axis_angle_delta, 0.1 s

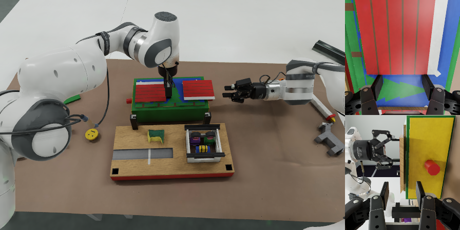R 638 -219 100, -8 100 0, 0 0 -100, 44. L 632 31 103, 0 -1 -100, 100 8 0, 71. Camera -2 -10 827, 57 2 -82, 4 -100 0

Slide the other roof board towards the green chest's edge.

right rotation: -0.61 0.62 0.49 0.1; gripper: 4.4
left position: -0.3 2.1 -0.2; rotation: 0.94 0.17 -0.29 0.3; gripper: 7.0
